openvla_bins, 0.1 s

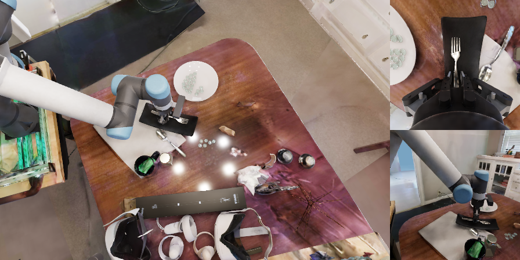R -126 -69 958, -1 27 96, -27 93 -26, 25. Camera 948, 0 -27 -96

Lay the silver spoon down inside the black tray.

128 127 124 128 128 128 76
